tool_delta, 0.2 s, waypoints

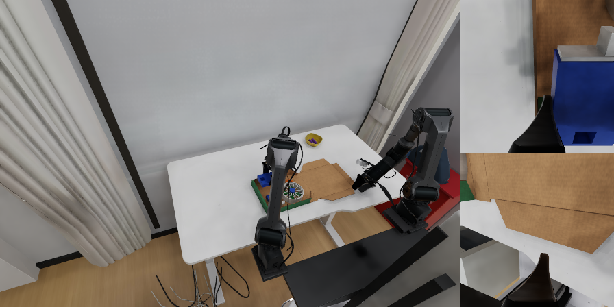R 616 913 714, -57 80 -21, 75 60 26, 70. L 184 879 751, -19 98 -9, 34 -2 -94, 64. Camera 961, 0 69 73, 100 1 0

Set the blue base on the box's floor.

R499500500500499500501 L506502526500501499486
